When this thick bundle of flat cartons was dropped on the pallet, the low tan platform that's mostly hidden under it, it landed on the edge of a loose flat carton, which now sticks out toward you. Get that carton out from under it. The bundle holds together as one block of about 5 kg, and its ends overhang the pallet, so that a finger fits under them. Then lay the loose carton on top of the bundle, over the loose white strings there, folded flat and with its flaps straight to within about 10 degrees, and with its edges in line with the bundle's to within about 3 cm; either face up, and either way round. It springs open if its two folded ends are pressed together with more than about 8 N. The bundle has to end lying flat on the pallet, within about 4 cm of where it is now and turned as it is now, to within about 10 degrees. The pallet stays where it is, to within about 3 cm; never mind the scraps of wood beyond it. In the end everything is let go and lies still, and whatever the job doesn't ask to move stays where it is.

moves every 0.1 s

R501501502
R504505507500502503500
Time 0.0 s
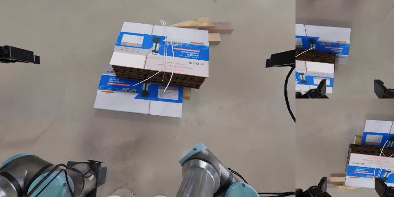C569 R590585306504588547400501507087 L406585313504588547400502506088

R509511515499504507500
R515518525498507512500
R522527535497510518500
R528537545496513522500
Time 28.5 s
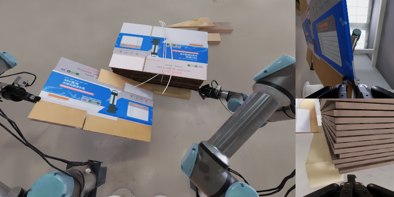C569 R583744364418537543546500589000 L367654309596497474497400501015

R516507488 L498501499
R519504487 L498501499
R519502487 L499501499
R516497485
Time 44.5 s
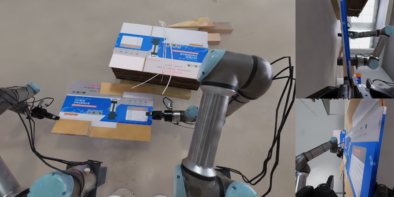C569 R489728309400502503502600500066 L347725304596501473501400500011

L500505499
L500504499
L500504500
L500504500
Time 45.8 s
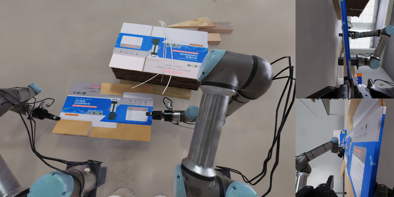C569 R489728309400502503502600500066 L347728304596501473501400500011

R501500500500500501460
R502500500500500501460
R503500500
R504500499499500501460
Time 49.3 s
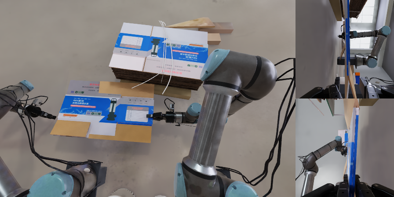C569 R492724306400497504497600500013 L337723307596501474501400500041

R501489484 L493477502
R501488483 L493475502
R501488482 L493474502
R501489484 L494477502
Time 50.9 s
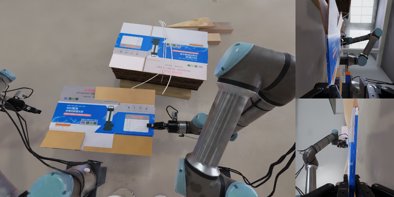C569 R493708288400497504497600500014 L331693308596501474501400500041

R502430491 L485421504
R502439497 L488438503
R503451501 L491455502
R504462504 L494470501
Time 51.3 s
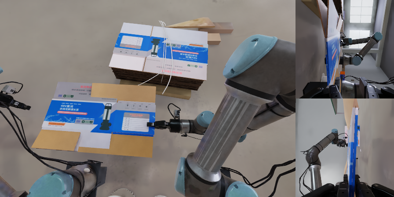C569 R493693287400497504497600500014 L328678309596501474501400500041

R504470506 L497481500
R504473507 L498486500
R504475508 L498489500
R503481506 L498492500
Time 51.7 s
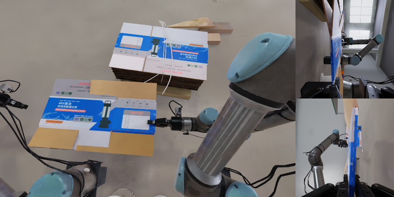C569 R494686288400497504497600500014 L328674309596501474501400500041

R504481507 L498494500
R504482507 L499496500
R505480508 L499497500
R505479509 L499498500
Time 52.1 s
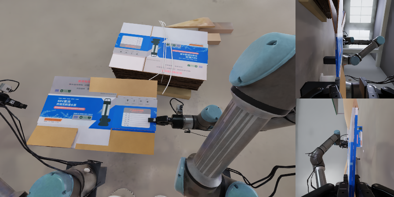C569 R495681290400497504497600500014 L327673309596501473501400500041

R505478510
R505478510
R504482508
R504482508
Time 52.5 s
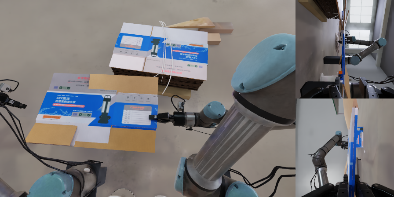C569 R496676292400497504497600500014 L327673309596501473501400500041

R504483507
R504483507
R504483507
R504484507
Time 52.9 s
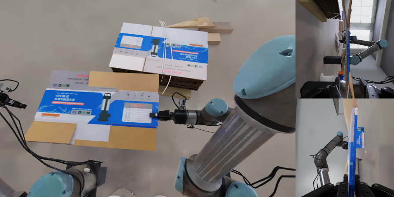C569 R497672294400497504497600500014 L327673309596501473501400500041

R504485507
R503486506
R503488505
R503489505
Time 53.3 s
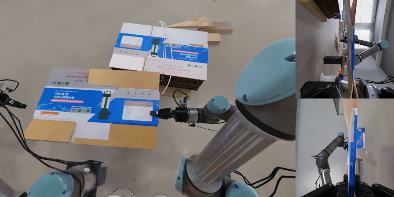C569 R498669296400497504497600500014 L327673309596502473502400500041

R503490504
R502492503
R502493503
R502494503
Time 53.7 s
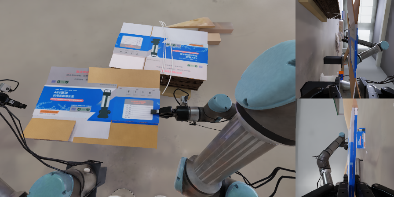C569 R499667296400497504497600500014 L327673309596502473502400500041

R502494503
R501494503
R501495502
R501495502
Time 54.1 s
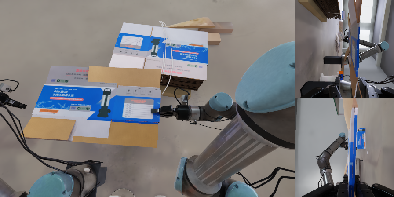C569 R499665297400497504497600500014 L327673309596502473502400500041

R501496502
R501496502
R501496502
R501496502
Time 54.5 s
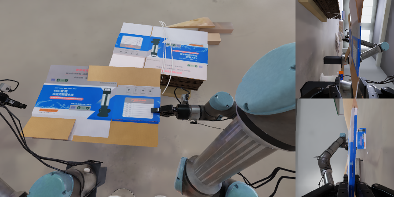C569 R499664298400497504497600500014 L327673309596502473502400500041

R501496502
R501497501
R501497501
R501497501
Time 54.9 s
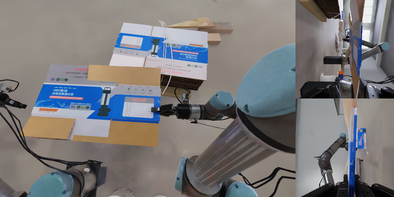C569 R499663298400497504497600500014 L327673309596501473502400500041

R501497502
R501496502
R501497501
R501498501
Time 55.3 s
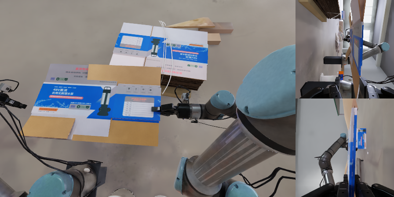C569 R500663298400497504497600500014 L327673309596501473502400500041

hold
hold
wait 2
R501500503
R505501510
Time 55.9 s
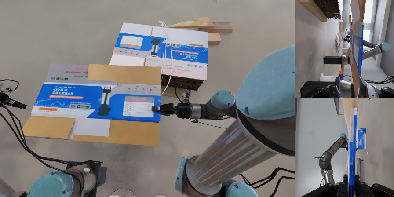C569 R500662299400497504497600500014 L327673309596501473501400500041

R512501523
R521502537
R531503553500501500490
R540504568
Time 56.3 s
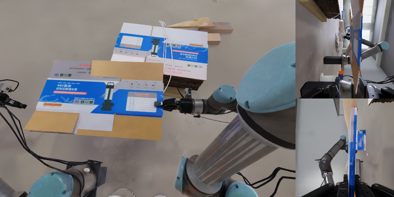C569 R504663307400497504497600500014 L327673309596501473501400500041

R549504580500502500490
R558504591500503501490
R565504598500503501490
R572505603500503501490
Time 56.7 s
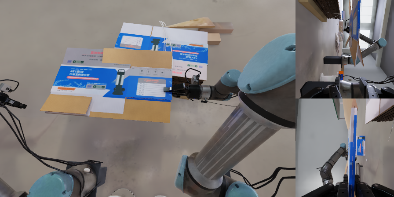C569 R517663328400497506497600500014 L327673309596501473501400500041

R578505606500503500490
R561504581
R564504580500502500490
R566504579499503500490
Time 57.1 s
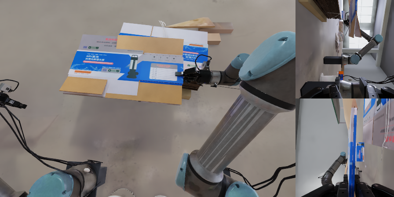C569 R534664350400497508497600501014 L327673309596501473501400500041

R574504583
R579504585499503500490
R581504583500503500490
R580504577500503500490
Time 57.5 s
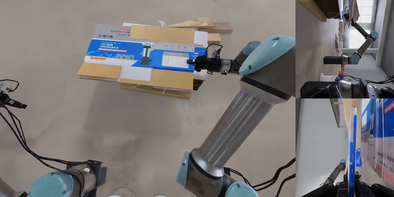C569 R552665370401497510497600500014 L327673309596501473501400500041

R577504569500503500490
R573504560500503501490
R567504551
R559503543500503501490
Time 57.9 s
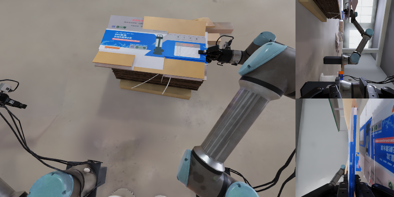C569 R570665386401497513497600501014 L327673309596501473501400500041

R551503535
R543503528
R534503521
R524502514
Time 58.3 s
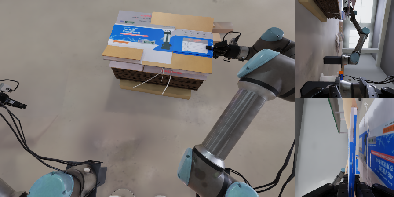C569 R581666393401496514496600501014 L327673309596501473501400500041

R515502508
R508502504
R504502502
R501502501
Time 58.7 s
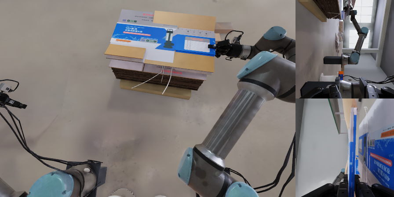C569 R584666394401496515496600501014 L327673309596501473501400500041

R500502500
R500502500
hold
hold
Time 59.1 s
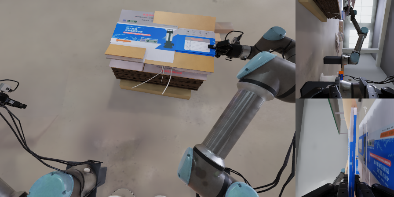C569 R584666395401496515496600501014 L327673309596501473501400500041

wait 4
R499504500
R499509500
R498513499
R498513499
R498513499499501499490
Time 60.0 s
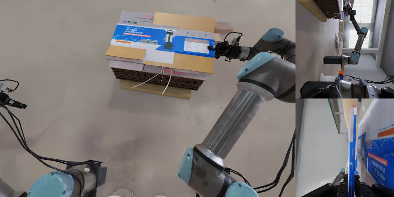C569 R584669394401496515496600501014 L327673309596501473501400500040

R498513500
R498512500
R499511500
R499509500500500498490
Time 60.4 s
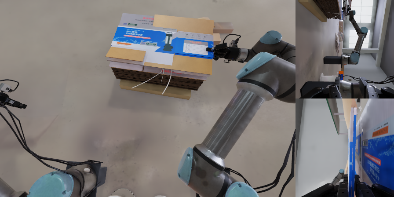C569 R583672394401497515497600500014 L327673309596501473501400500040

R499508500
R499508500
R499507500
R499506500
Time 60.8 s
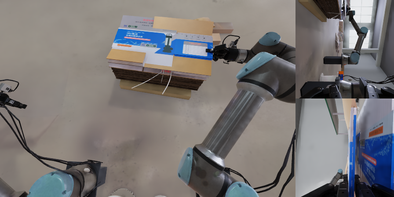C569 R583674394401498515498600500014 L327673309596501473501400500040

R499505500
R499505500500500499490
R499505500
R499506500499500498490
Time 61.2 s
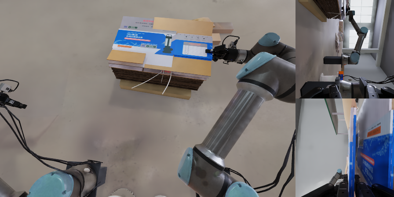C569 R583675394401499515499600500014 L327673309596501473501400500040

R499505500
R499504500
R499502501
R499502501500500498490
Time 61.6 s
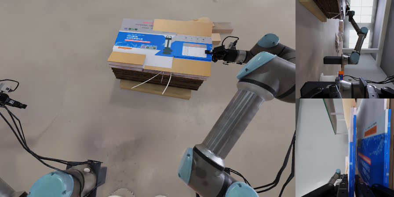C569 R583677394401500515500600499014 L327673309596501473501400500040

R499502501
R499502501
R499502501
R499502500500500498490
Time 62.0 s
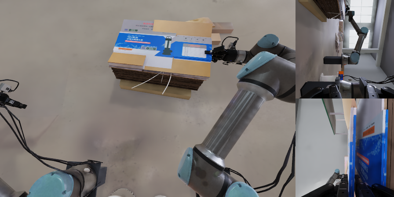C569 R583678394401501515501600499014 L327673309596501473501400500040

R499502500
hold
hold
hold
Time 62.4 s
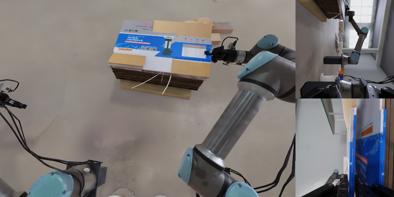C569 R583679394401502515502600499013 L327673309596501473501400500040

hold
hold
hold
hold
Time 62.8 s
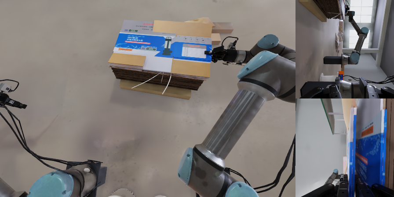C569 R583678394401503515503600499013 L327673309596501473501400500040

hold
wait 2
R501500500499500496516
R501500500499500492516
R502501500498500487516
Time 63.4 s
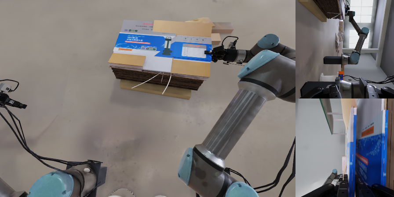C569 R583678394401505515505600499014 L327673309596501473501400500040

R502501500497500483516
R508501499497500482514
R513502498497501482500
R514502498498501486500
